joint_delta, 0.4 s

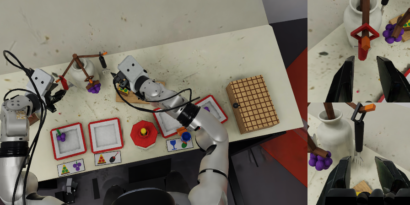R joints -70 -33 46 14 62 30 -5, 425 13 130, 70 58 -41, 63 -77 -1, 31. L joints -75 67 -51 28 -49 41 -47, 396 188 139, 52 -51 -69, -70 -72 0, 27. Camera 68 -26 935, 28 -6 -96, -20 -98 0

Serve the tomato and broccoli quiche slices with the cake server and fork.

R473557512587468462515499 L500500500500500500500503
